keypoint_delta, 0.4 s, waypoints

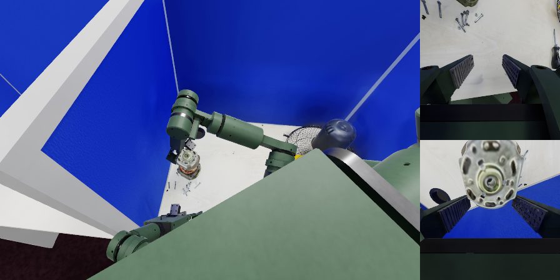R -117 699 418, -18 98 11, -50 0 -87, 77. L -60 748 192, 35 85 40, 94 -34 -9, 56. Base. Head -30 55. Camera 828, 0 82 57, 100 -1 0

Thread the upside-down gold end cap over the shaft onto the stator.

R500503500494500490507500510 L500500500504498500496501500 B500500500 E500499
